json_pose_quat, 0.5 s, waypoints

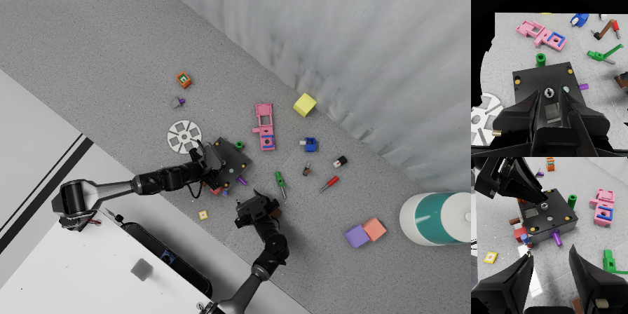R 386 -144 86, 32 70 -64, 91 -41 1, 53. L 416 -3 96, 62 -24 -75, -33 -94 3, 28. Camera 274 -165 1503, 13 9 -99, 61 -79 1
{"right": {"position": [0.386, -0.144, 0.086], "rotation": [0.228, -0.760, -0.494, -0.356], "gripper": 0.053}, "left": {"position": [0.416, -0.003, 0.096], "rotation": [0.072, 0.922, -0.153, 0.347], "gripper": 0.028}}

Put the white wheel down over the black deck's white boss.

{"right": {"position": [0.399, -0.187, 0.086], "rotation": [0.209, -0.785, -0.452, -0.368]}, "left": {"position": [0.414, 0.068, 0.124], "rotation": [0.063, 0.930, -0.199, 0.304], "gripper": 0.056}}
